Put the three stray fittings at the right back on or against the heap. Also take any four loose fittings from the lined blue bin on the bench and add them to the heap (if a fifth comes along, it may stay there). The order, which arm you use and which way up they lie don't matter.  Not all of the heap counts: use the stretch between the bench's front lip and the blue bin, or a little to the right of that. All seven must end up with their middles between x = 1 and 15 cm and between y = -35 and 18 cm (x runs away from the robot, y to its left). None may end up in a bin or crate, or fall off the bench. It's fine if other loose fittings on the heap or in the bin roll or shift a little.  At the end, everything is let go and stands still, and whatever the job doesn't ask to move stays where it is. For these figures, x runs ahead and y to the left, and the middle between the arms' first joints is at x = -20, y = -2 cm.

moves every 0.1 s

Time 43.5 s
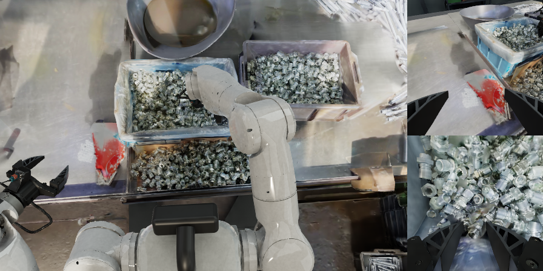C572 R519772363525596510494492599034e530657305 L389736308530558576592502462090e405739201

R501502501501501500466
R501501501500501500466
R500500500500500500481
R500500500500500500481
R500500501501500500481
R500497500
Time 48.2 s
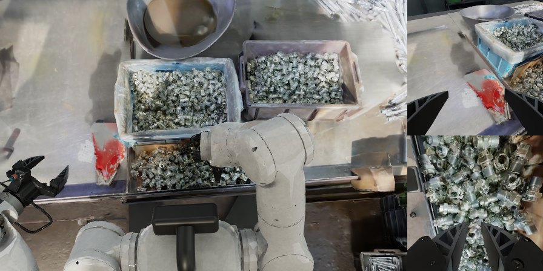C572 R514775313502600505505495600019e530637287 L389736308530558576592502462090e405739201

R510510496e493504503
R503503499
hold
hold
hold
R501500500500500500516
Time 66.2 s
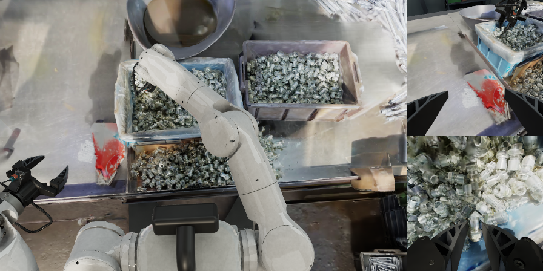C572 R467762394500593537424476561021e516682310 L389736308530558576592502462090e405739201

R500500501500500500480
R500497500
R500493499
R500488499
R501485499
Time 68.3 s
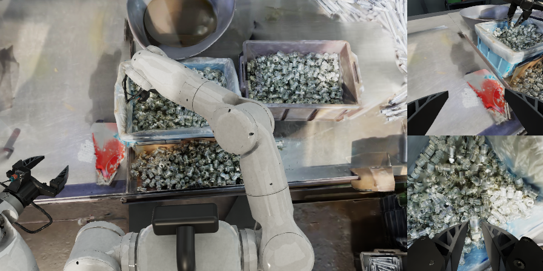C572 R464749372499597524425483564021e523665308 L389736308530558576592502462090e405739201

R496494431489497500490e520474494
R500491428490497499490e521474492
R504489428492496498490e520476491
R508488434493496498490e519478491
R509489443494496498490e516482491
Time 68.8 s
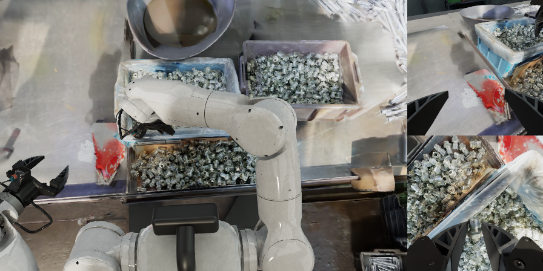C572 R465745337500600508422495562021e532654304 L389736308530558576592502462090e405739201

R509491458496497497490e511487493
R506495475498498498490e507492495
R503498490e504496498
R501499498
hold
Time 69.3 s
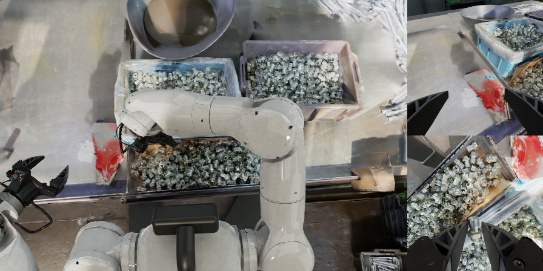C572 R467743328502600505420499560021e534651303 L389736308530558576592502462090e405739201

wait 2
R499507496e499501501
R498530483498500501490e494506503
R501556466496501500490e487513506
R510570454496501497490e482517508
R517568451497501496490e481518507
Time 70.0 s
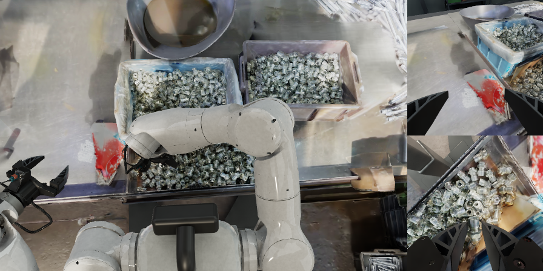C572 R467765314501600502422499562021e530655305 L389736308530558576592502462090e405739201

R521556457498501496490e484516505
R518535472499500497490e490511503
R510515488e496505501
R503504497
R501501499
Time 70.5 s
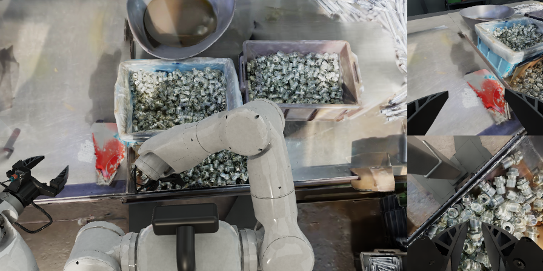C572 R471777305504600501422502563021e526659306 L389736308530558576592502462090e405739201

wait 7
R500501500499500500514
R500501500499500500514
R500500501500500500511
hold
hold
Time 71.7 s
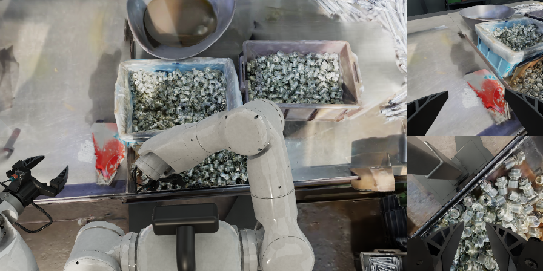C572 R472777305504600500422503563033e527659306 L389736308530558576592502462090e405739201

hold
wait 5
R499495500e502499500
R497481500499499500500e510498502
R495464501e521497503
R495453505e527496504
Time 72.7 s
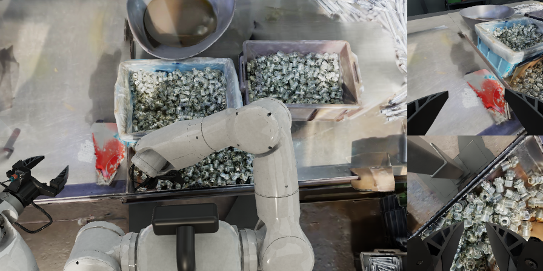C572 R472768305506600500421505562033e531659307 L389736308530558576592502462090e405739201

R497450506e528497503
R498455506501501502500e525498502
R498470505e516499501
R498487502e507499500
R499497500
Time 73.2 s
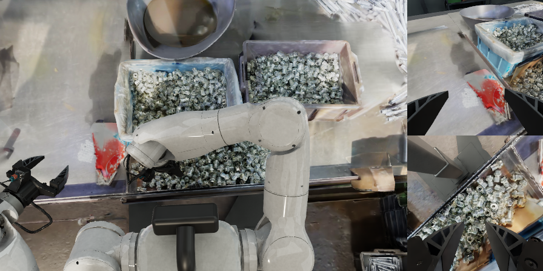C572 R472753307504600501422503562033e540657307 L389736308530558576592502462090e405739201

R500499500
hold
hold
hold
hold
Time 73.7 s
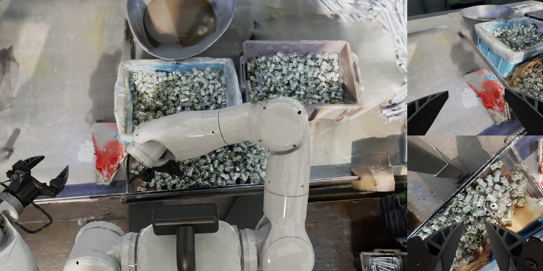C572 R472753308504600501422503562033e541657307 L389736308530558576592502462090e405739201

hold
hold
hold
hold
hold
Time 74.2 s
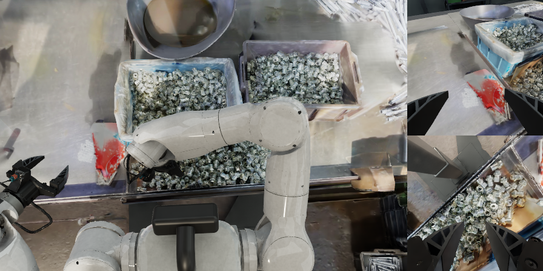C572 R472752307504600501422503562033e541657307 L389736308530558576592502462090e405739201

hold
hold
hold
hold
hold
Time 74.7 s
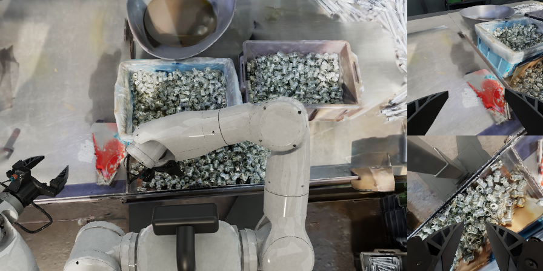C572 R472752307504600501422503562033e541657307 L389736308530558576592502462090e405739201

done
